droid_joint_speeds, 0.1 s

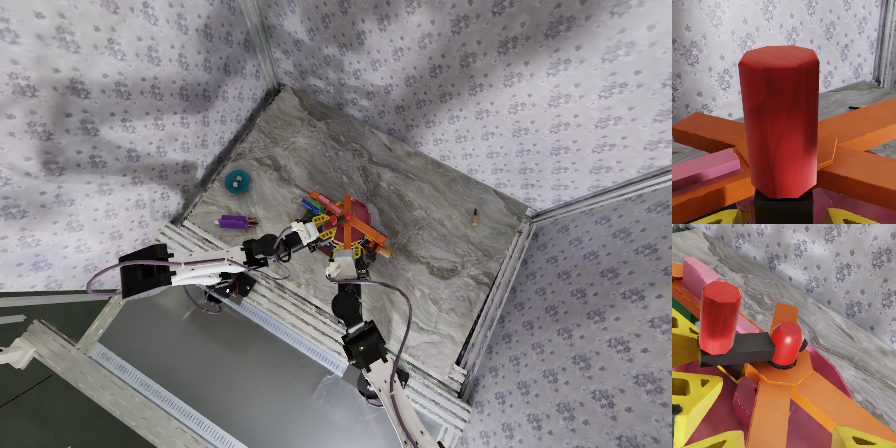R joints 57 65 49 -1 26 -8, 264 -27 271, 83 48 -28, 55 -79 26, 28. L joints -46 75 25 49 -10 1, 304 51 218, 83 -56 -1, -56 -83 -1, 26. Camera 168 -44 942, 20 11 -97, 50 -87 0

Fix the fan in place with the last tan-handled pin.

[0.00, 0.00, 0.00, 0.00, 0.00, 0.00, 0.69, 0.02, 0.00, 0.01, 0.01, 0.02, 0.01, 0.73]
